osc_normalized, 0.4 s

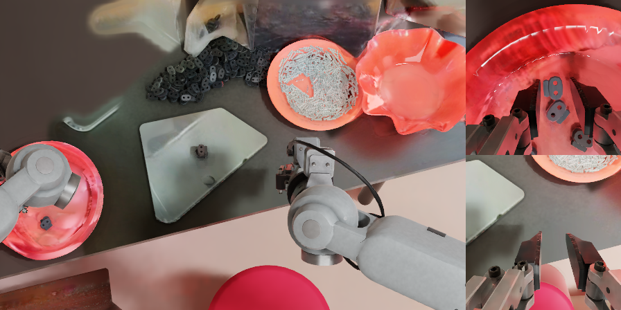R 529 -189 127, 49 -2 -87, -4 -100 0, 26. L 537 318 22, 16 30 -94, 89 -46 0, 26. Camera 147 -53 1376, 31 -2 -95, -5 -100 0

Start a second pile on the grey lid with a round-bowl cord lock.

[0.000, 0.000, 0.000, 0.000, 0.000, 0.000, 0.48, -0.010, -0.006, 0.004, -0.009, 0.003, -0.011, 0.84]
